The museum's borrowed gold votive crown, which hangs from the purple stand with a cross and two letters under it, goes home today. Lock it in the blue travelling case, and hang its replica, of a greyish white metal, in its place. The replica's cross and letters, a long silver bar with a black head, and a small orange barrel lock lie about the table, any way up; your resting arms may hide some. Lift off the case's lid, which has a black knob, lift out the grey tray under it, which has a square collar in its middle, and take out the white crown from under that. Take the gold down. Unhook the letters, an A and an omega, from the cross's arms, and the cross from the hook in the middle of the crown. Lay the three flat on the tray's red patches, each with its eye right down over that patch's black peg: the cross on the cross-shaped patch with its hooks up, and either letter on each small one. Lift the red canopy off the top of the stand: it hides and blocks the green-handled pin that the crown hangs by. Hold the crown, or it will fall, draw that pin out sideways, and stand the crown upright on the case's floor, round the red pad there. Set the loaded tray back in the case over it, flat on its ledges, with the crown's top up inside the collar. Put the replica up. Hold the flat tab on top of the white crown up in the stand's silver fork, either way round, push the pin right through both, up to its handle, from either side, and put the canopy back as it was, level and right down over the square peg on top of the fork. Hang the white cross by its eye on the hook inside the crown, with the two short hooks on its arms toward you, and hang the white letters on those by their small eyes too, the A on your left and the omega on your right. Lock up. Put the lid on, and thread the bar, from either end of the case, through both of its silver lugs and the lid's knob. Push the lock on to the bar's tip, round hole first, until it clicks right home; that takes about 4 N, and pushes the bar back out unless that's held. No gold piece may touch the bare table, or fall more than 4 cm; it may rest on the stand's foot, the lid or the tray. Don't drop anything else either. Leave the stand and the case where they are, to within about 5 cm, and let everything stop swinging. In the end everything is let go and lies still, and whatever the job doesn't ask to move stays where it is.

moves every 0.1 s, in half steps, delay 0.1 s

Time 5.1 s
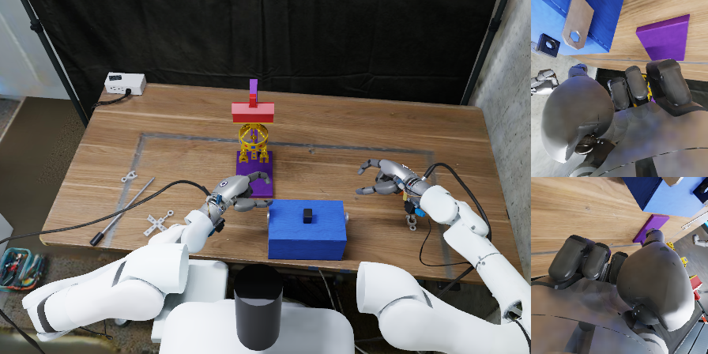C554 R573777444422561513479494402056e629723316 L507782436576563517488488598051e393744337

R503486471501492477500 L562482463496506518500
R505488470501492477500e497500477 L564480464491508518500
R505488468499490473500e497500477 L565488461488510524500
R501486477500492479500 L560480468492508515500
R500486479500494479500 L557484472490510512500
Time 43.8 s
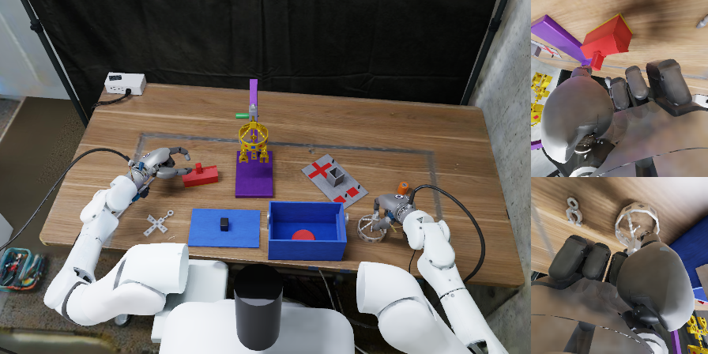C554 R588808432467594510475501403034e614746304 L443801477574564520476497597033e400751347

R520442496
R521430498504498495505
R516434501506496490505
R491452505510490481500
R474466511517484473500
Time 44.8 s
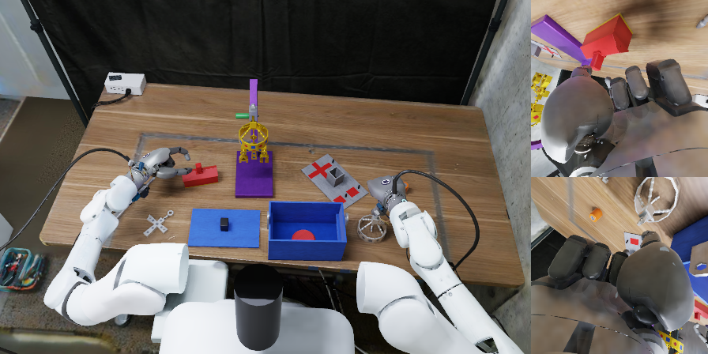C554 R582790436495597526495525403038e618741306 L443801477574564520476497597033e400751347

R432486525518476475500
R432486525518478475500
R430486526518478475500
R425490524518476475500
R426492523518476475500
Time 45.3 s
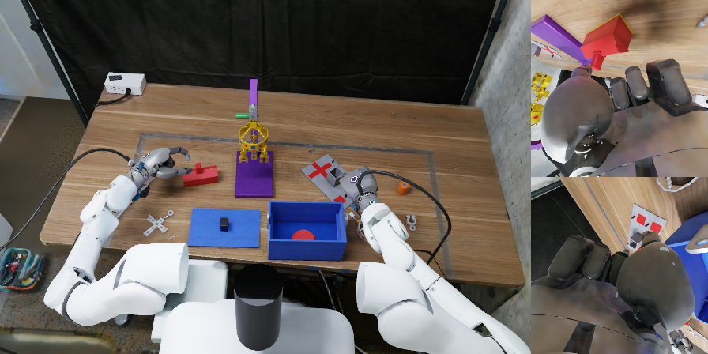C554 R567786443512590543521540411038e619743314 L443801477574564520476497597033e400751347

R425496521518476475500
R427498521518476475500
R428502518518476475500
R431504519518476475500
R431506519518476475500
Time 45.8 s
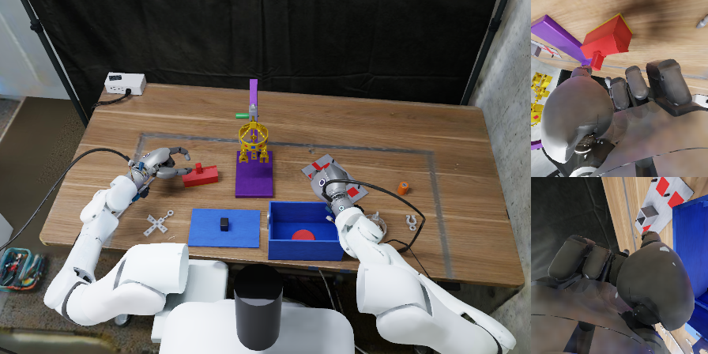C554 R550784449521576561549546426038e616748322 L443801477574564520476497597033e400751347

R433506519518478475500
R435506519518478475500
R436506520518476475500
R438506524517476473500
R441506525517478473500
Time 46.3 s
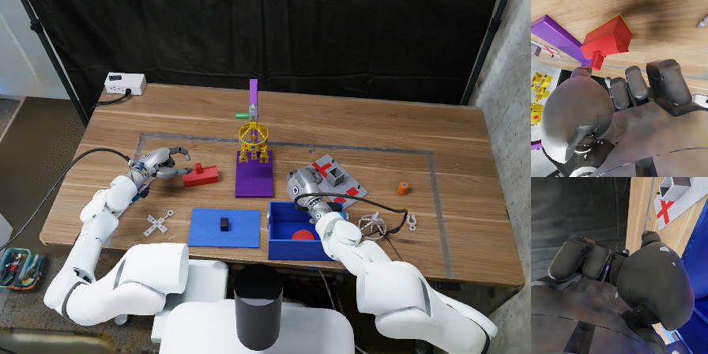C554 R534784454523559577573542446038e611754329 L443801477574564520476497597033e400751347

R441504525518476475500
R441504525518476475500
R443506526517478473500
R442504526518476475500
R443506526518476475500
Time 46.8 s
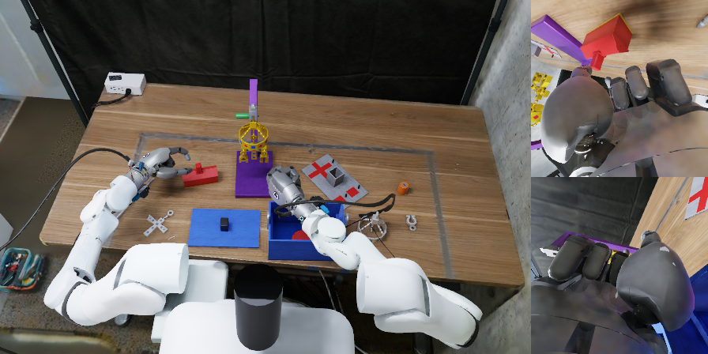C554 R519785460517540590591530470038e607756339 L443801477574564520476497597033e400751347

R451508524516478475500
R469506514509486484500
R475504513508488485500
R473504514509488484500
R473504514510488485500
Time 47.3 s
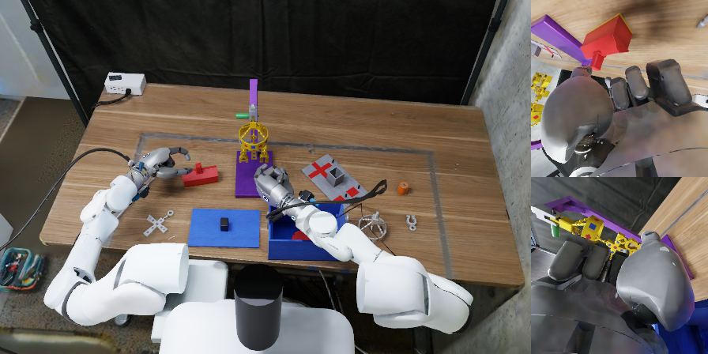C554 R510786464509527596598515487038e605757346 L443801477574564520476497597033e400751347

R482504509508490489500
R486504507506492490500
R486504507506492490500
R486504507506492490500
R489504508506492490500
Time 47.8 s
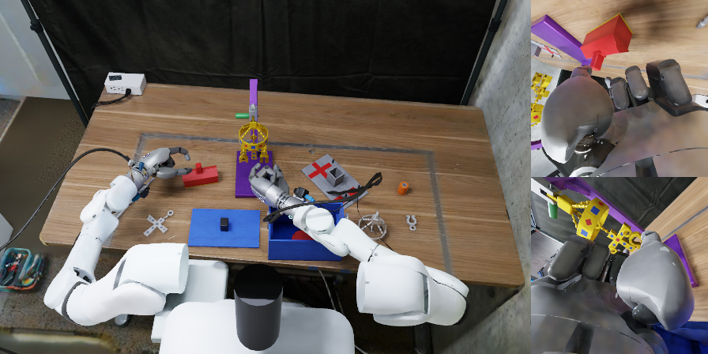C554 R505787466503520598600506496038e604756351 L443801477574564520476497597033e400751347

R487502509507492492500
R488502507505492493500
R493502504503496496500e505488518
Re507490514
hold
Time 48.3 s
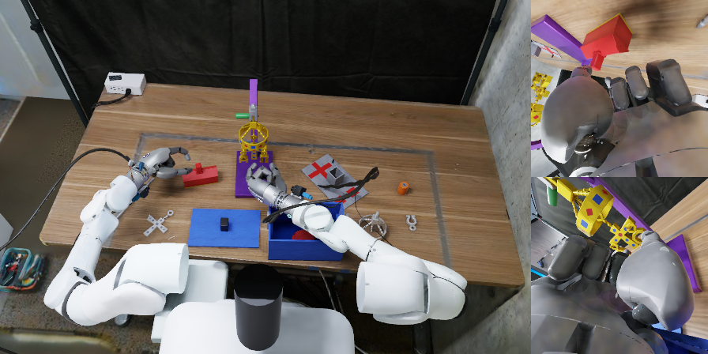C554 R503787467498516599600501501038e603755354 L443801477574564520476497597033e400751347

hold
R503502501
R504502500
hold
hold
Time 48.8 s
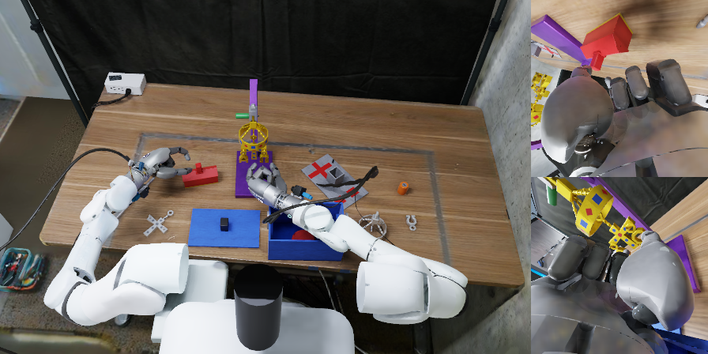C554 R503788467499516599600501501038e604755355 L443801477574564520476497597033e400751347

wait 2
R499498516
R500496530502498499500
R500496525
R501496522
R499500523
